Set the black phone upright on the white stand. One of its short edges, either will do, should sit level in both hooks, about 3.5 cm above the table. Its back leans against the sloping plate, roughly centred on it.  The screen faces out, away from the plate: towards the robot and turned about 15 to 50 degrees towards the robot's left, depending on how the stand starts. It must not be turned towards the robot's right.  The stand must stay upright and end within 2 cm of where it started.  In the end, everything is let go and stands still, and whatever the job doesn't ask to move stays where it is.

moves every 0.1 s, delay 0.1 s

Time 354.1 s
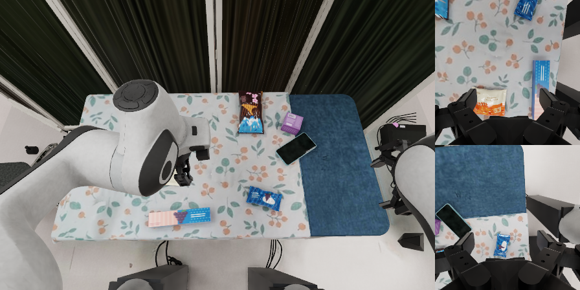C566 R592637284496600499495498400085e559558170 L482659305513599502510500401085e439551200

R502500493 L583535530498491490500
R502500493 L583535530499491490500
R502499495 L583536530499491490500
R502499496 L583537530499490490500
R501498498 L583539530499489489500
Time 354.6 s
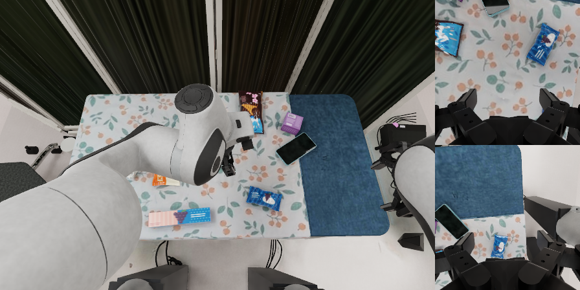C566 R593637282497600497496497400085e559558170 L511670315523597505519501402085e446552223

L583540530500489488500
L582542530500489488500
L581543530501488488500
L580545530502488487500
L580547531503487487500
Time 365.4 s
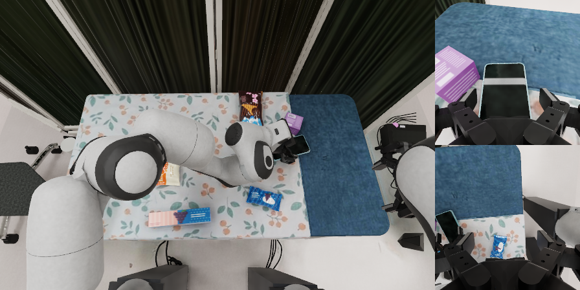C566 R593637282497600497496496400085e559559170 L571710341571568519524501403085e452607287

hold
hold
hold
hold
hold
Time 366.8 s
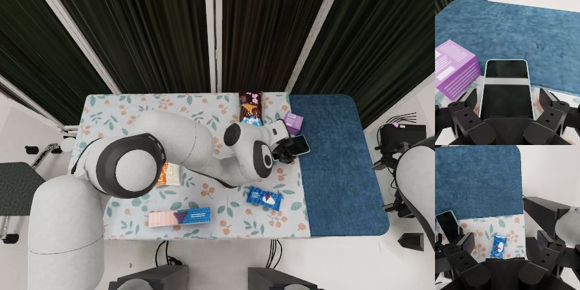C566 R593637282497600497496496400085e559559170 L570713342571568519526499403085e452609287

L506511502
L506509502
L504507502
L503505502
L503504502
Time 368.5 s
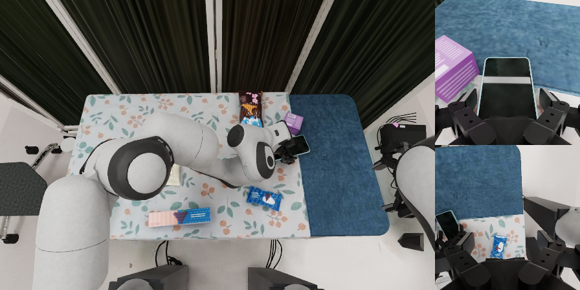C566 R593637282497600497496496400085e559559170 L572716342570569519526500403085e455611287

L499501500500500500460
L499501499500500500468
L499501499500500500468
L499501499500500500468
hold
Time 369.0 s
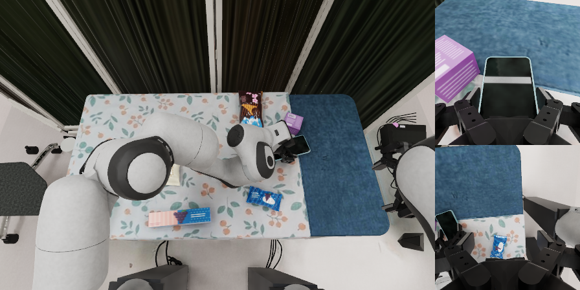C566 R593637282497600497496496400085e559559170 L572716343570569519526500403075e455610287

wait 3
L498489499
L497478499
L493464498499508504490
L489450496499516507490
L480437496500525512490
L471429498502531516490
L461430498504534519490
L457434496505534520490
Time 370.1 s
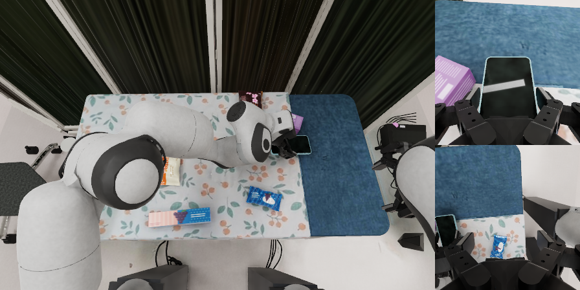C566 R593637282497600497496496400085e559559170 L568704341566575499502497400075e453598282

L453441494507534519490
L453446493508535517490
L450451492510536516490
L446453492511536515490
L441455493512536514490
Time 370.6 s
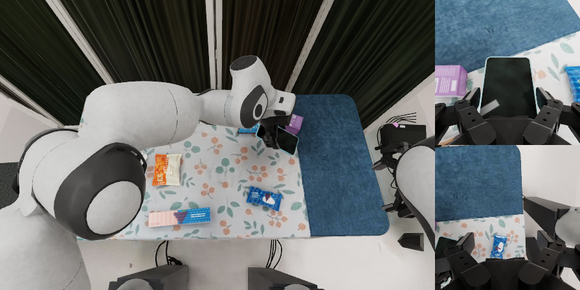C566 R593637282497600497496496400085e559559170 L552687338543588479459498409075e451581273

L437455492513536514490
L434456491514536513490
L431458489515536513490
L427461486517536512490
L424464483518536511490
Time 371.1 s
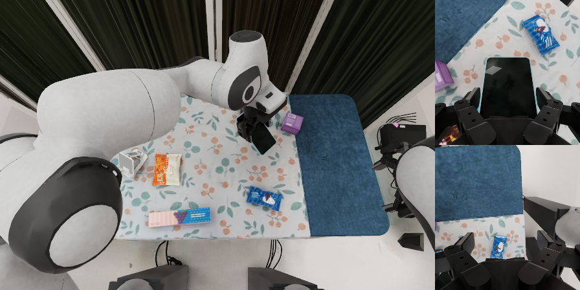C566 R593637282497600497496496400085e559559170 L530675337519596478424500435075e447571264

L420466481518536510490
L418468480519536509490
L417471481521536508490
L417474482522536506490
L417477481523536505490
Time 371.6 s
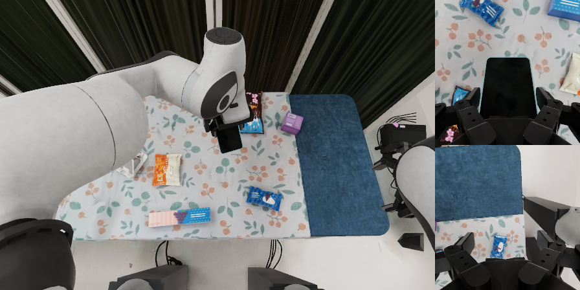C566 R593637282497600497496496400085e559559170 L504667334504600492403502475075e443558245

L419479480522535503490
L419481480522534501490
L419482481523533500490
L421483483523533498490
L425484484522533496490
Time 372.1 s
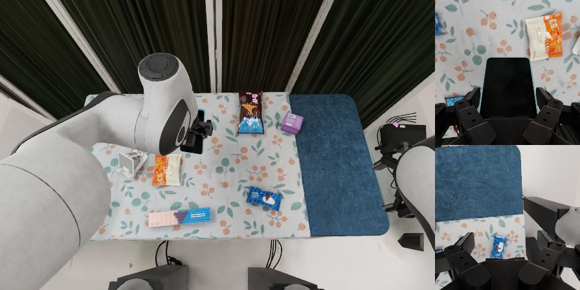C566 R593637282497600497496496400085e559559170 L476664330506599512402503521075e444551220

L427487483518527496490
L428490484514520497490
L428496485510512497490e416505469
L422502485508509498490e410510473
L414513485507507497490e407515478
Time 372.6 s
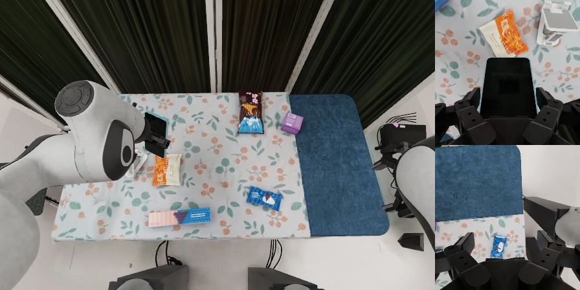C566 R593637282497600497496496400085e559559170 L450664326512596524411500545075e434550208

L408524483505505496490e406520482
L418536484505504495490e412521491
L432545485504503495490e420522501
L456547489504504494490e435520509
L479544493504504494490e449517516
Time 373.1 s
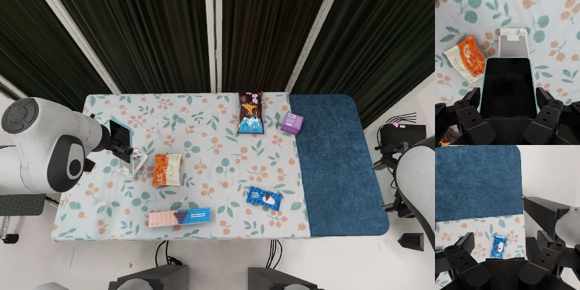C566 R593637282497600497496496400085e559559170 L421672323510596525412497547075e415553208

L498532498504504494490e462514514
L511518502504504495490
L516504505504503496490
L515496507504502496490e484507497
L512494506504502497490e485506495
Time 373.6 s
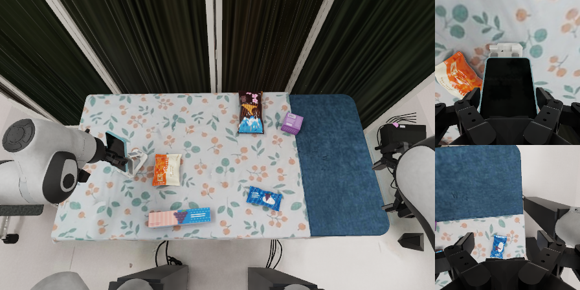C566 R593637282497600497496496400085e559559170 L416684321513596525413499548075e405556214

L510494505504501497490
L510493506504501496490
L510493506504501496490
L510493505503501495490
L508495503502500496490
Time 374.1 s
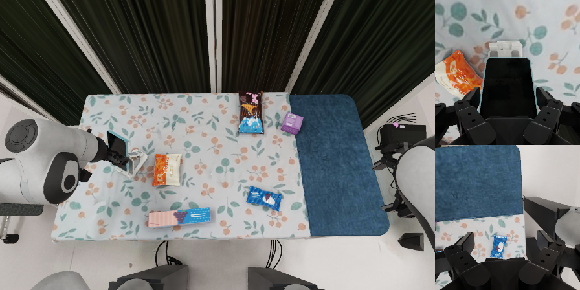C566 R593637282497600497496496400085e559559170 L417683322513596526413498549075e404556214

L506496501502500497490
L503498500
hold
L499502498
L498502498
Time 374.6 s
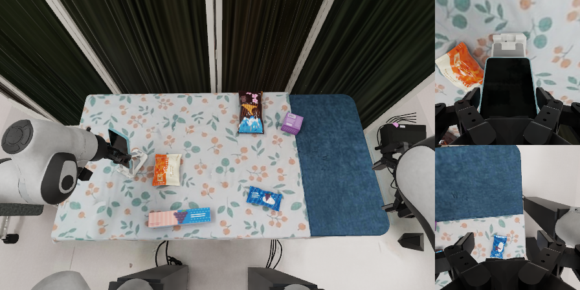C566 R593637282497600497496496400085e559559170 L419682323517594529413501549075e401557212

L498502498
L498502499
L498501499
L497501500
L497501500
L497501500
L497501500
L497501499
L497501499
L498501499
hold
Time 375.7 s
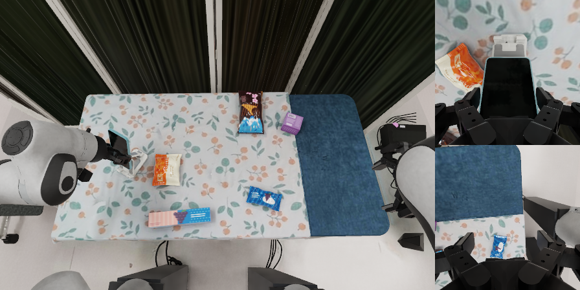C566 R593637282497600497496496400085e559559170 L419682322517594529413501549075e401557212

hold
hold
hold
hold
hold
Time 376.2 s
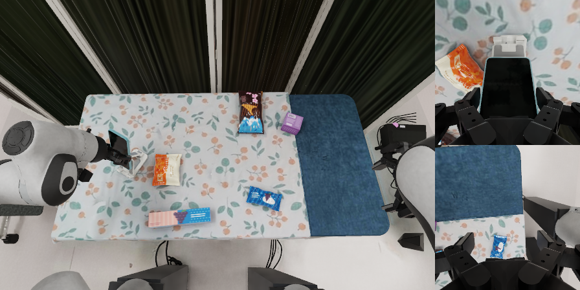C566 R593637282497600497496496400085e559559170 L419682322516595528413500550075e401557212

hold
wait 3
L498508499499500499490
L496517497
L496523495
L498526495e488507518
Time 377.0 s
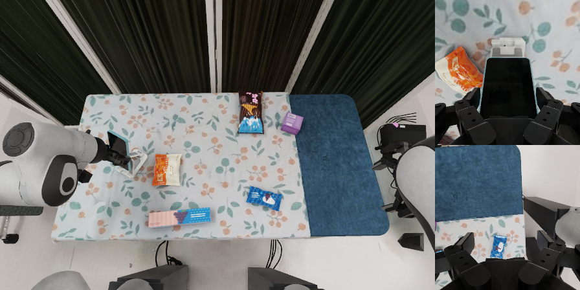C566 R593637282497600497496496400085e559559170 L417684321516595528413500549075e402557213

L500522496e486508515
L502517498
L504510501
L505506502
L505503503e484509501
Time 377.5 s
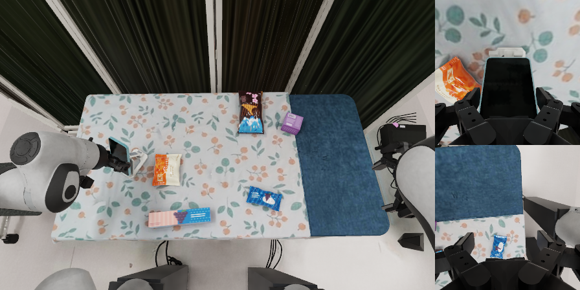C566 R593637282497600497496496400085e559559170 L416691319515595528413499549075e400558217

L504502502e484508500
L504501503
L505500504499500497490
L506500504499501497490
L506500504499501497490
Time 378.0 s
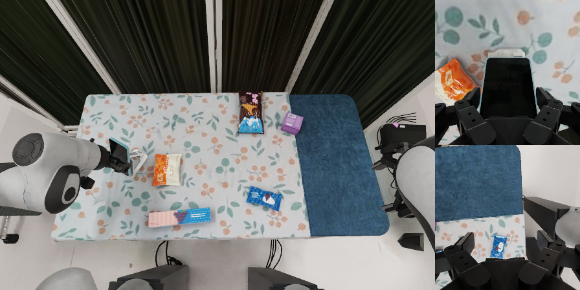C566 R593637282497600497496496400085e559559170 L415691319514595528413498549075e399559218

L504500502
L502500500
hold
hold
hold
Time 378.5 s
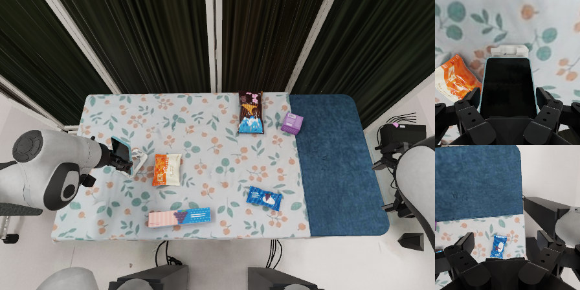C566 R593637282497600497496496400085e559559170 L417691320517595527413501550075e395561218

L498500499
L498503499
L498506499
L498506499
L499507499e492505504
L500507501e490507503
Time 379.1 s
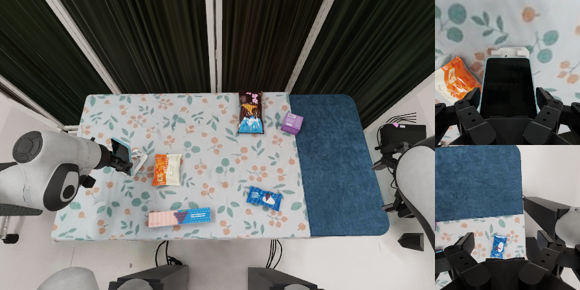C566 R593637282497600497496496400085e559559170 L417693319517595526413502550075e394561218

L501505502
L502503503
L502502501
L501502500
hold
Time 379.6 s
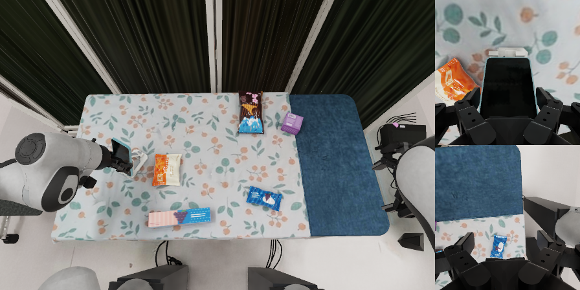C566 R593637282497600497496496400085e559559170 L416694320516595527413501550075e392563218

hold
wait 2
L501501500500500500514
L501501500500500500510
L501501500500500500510
L501501500500500500507
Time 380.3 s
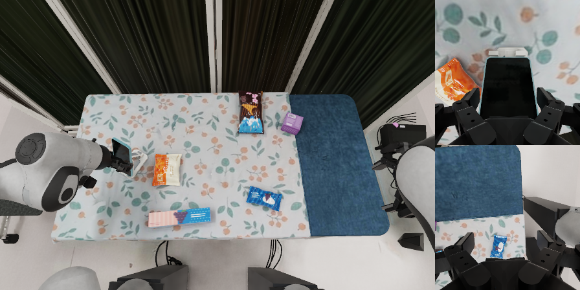C566 R593637282497600497496496400085e559559170 L416694320516595527413501550081e392563218

hold
hold
hold
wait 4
L498491497
L497483495
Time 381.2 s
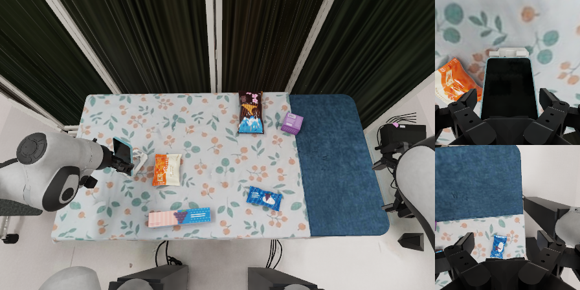C566 R593637282497600497496496400085e559559170 L417694320516595527413501550085e392563218

L497465495
L498452493e482512440
L502448494e477518440
L505448496500499496500
L505463497500500496500
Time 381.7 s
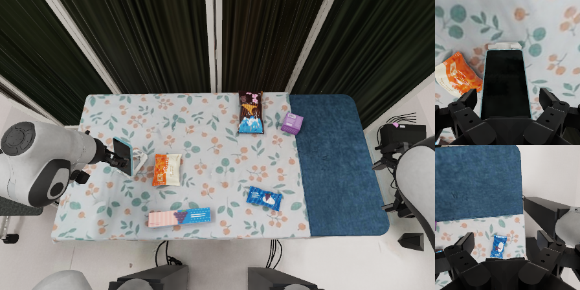C566 R593637282497600497496496400085e559559170 L416681321513595527413498549085e391563207

L504479495499500497500
L504493492
L504500491
L503502491
L503502491
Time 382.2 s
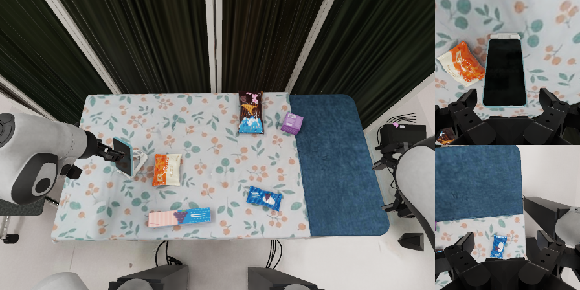C566 R593637282497600497496496400085e559559170 L416674322516594529413500549085e386567200

L503501492
L502501494
L502501495
L502501496
L502501497
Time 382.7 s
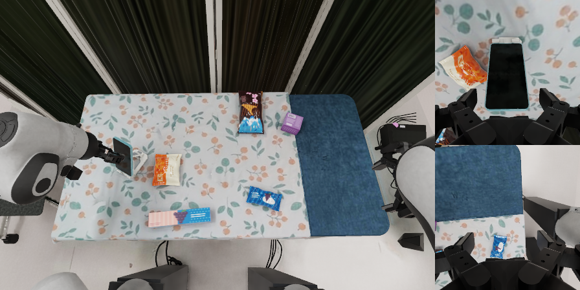C566 R593637282497600497496496400085e559559170 L416674320515595527413500549085e387567199

L502500499
L502499500
L502499501
hold
hold
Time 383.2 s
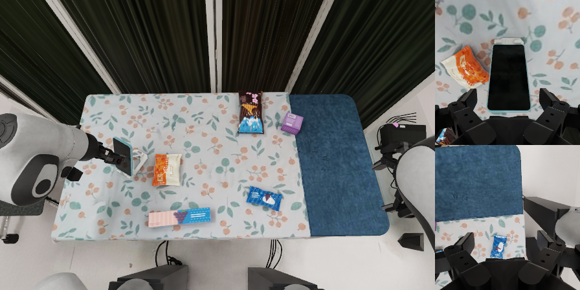C566 R593637282497600497496496400085e559559170 L417674320516595526413501549085e387567199

hold
hold
hold
hold
hold
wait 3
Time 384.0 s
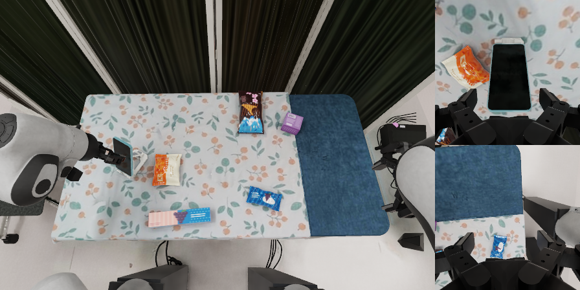C566 R593637282497600497496496400085e559559170 L417674320516595526413501549085e387567198

hold
hold
hold
hold
hold
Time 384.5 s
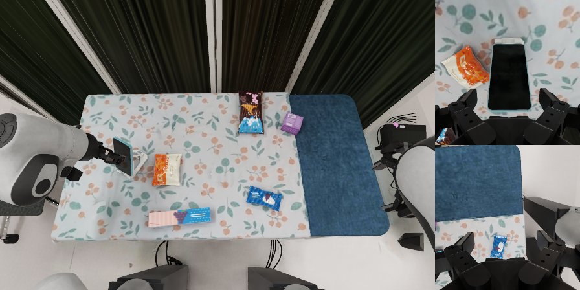C566 R593637282497600497496496400085e559559170 L417674320516595526413501549085e387567198

done
